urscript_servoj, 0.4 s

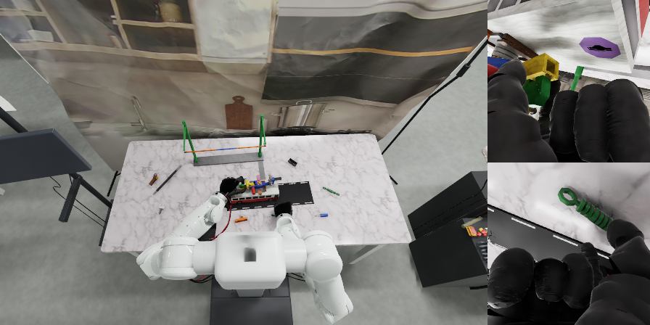R joints -120 -72 70 -120 -105 14 32, 315 -162 34, 5 21 -98, -96 28 1, 29, tips 1 -143 198, -8 -167 189, -12 -132 120, 20 -127 119, 24 -145 107. L joints 83 -52 -45 -103 37 13 7, 438 22 124, 10 -87 -49, 99 12 -1, 29, tips -15 138 209, -7 169 194, -15 134 118, 3 130 110, 11 131 104. Camera -185 2 1382, 52 1 -85, -2 -100 -2
servoj([-2.0928, -1.2556, 1.2227, -2.0880, -1.8395, 0.2387, 0.5646]) # right
rq_move(180) # right
set_thumb([0.001, -0.143, 0.198]) # right
set_index([-0.008, -0.167, 0.189]) # right
set_middle([-0.012, -0.132, 0.120]) # right
set_ring([0.020, -0.127, 0.119]) # right
set_little([0.024, -0.145, 0.107]) # right
servoj([1.4517, -0.9107, -0.7889, -1.7931, 0.6532, 0.2329, 0.1289]) # left
rq_move(178) # left
set_thumb([-0.015, 0.138, 0.209]) # left
set_index([-0.007, 0.169, 0.194]) # left
set_middle([-0.015, 0.134, 0.118]) # left
set_ring([0.003, 0.130, 0.110]) # left
set_little([0.011, 0.131, 0.104]) # left

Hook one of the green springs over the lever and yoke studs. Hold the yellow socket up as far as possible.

servoj([-2.0963, -1.2556, 1.2278, -2.0427, -1.8232, 0.2480, 0.5120]) # right
rq_move(189) # right
set_thumb([0.002, -0.144, 0.197]) # right
set_index([-0.007, -0.166, 0.188]) # right
servoj([1.4975, -0.9486, -0.8037, -1.7196, 0.6270, 0.1510, 0.2599]) # left
rq_move(173) # left
set_thumb([-0.014, 0.138, 0.209]) # left
set_ring([0.003, 0.130, 0.109]) # left
